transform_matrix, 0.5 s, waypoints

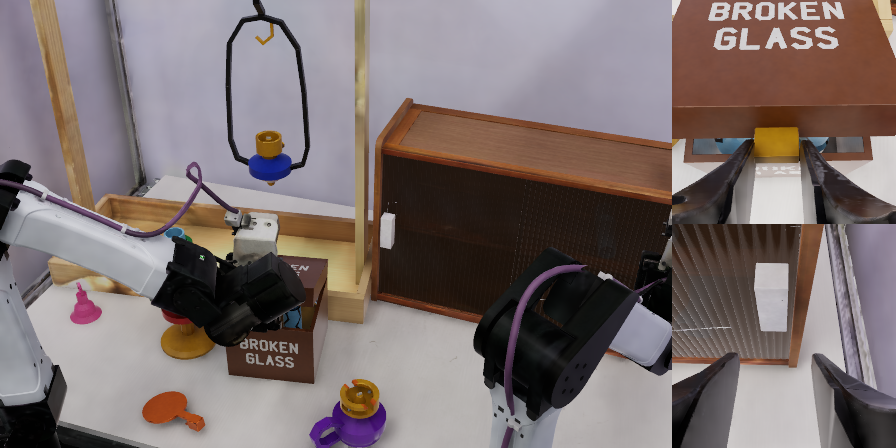R 413 -477 184, 97 -5 -25, -4 -100 1, 42. L 254 69 168, 93 14 -34, 15 -99 0, 24. Camera -545 -301 884, 79 26 -55, 31 -95 0
right matrix: 0.247 -0.045 0.968 0.413 0.000 -0.999 -0.046 -0.477 0.969 0.011 -0.246 0.184; gripper: 0.042
left matrix: 0.338 0.152 0.929 0.254 0.055 -0.988 0.141 0.069 0.939 0.003 -0.343 0.168; gripper: 0.024

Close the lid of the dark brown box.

left matrix: 0.272 0.169 0.947 0.248 0.054 -0.986 0.160 0.068 0.961 0.008 -0.277 0.129; gripper: 0.021
